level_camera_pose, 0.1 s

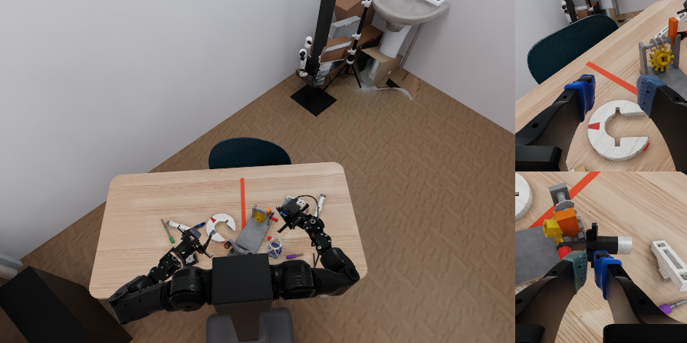R 93 1183 492, -52 65 55, 73 1 68, 8. L -203 1123 406, 59 18 79, 75 24 -61, 38. Camera 1334, -1 86 51, 100 1 0
R523796373448565555573501568008 L449781351559518579575524439038

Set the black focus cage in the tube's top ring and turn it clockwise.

R522793370444560557566490575000 L455778347564503577573528438037
